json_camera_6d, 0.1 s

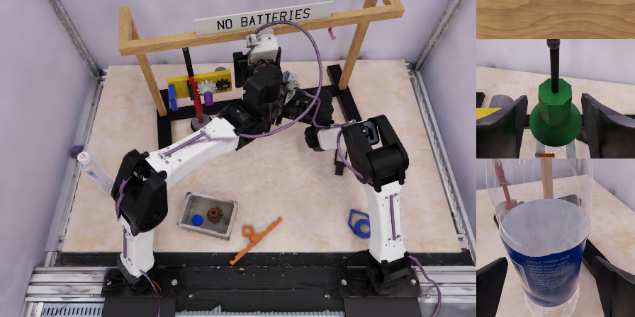R 46 -151 1017, -96 -28 9, 29 -83 48, 87. L 35 -243 852, -15 -86 49, 99 -16 3, 55. Camera 960, -4 -49 -87
{"right": {"position": [0.046, -0.151, 1.017], "rotation": [0.056, -0.487, -0.872, 0.286, -0.829, 0.481], "gripper": 0.087}, "left": {"position": [0.035, -0.243, 0.852], "rotation": [-0.048, -0.491, -0.870, 0.987, -0.158, 0.035], "gripper": 0.055}}

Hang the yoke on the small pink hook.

{"right": {"position": [0.046, -0.153, 1.013], "rotation": [0.057, -0.466, -0.883, 0.280, -0.841, 0.462], "gripper": 0.088}, "left": {"position": [0.035, -0.242, 0.853], "rotation": [-0.040, -0.495, -0.868, 0.987, -0.154, 0.042], "gripper": 0.055}}
